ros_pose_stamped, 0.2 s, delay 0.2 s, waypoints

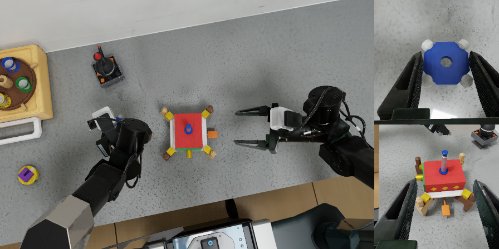R 306 -120 228, 26 91 -31, 96 -28 0, 59. L 395 180 109, 68 19 -71, 28 -96 2, 50. Camera 199 27 902, 20 -4 -98, -20 -98 0
right_pose: {position: {x: 0.3060, y: -0.1197, z: 0.2276}, orientation: {x: -0.648, y: -0.485, z: -0.469, w: 0.355}}
right_gripper: {position: 0.0589}
left_pose: {position: {x: 0.3946, y: 0.1801, z: 0.1094}, orientation: {x: -0.914, y: -0.133, z: -0.380, w: 0.047}}
left_gripper: {position: 0.0496}

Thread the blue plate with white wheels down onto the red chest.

right_pose: {position: {x: 0.3060, y: -0.1196, z: 0.2277}, orientation: {x: -0.648, y: -0.486, z: -0.467, w: 0.356}}
right_gripper: {position: 0.0598}
left_pose: {position: {x: 0.3931, y: 0.1285, z: 0.1456}, orientation: {x: -0.914, y: -0.020, z: -0.404, w: -0.022}}
left_gripper: {position: 0.0078}
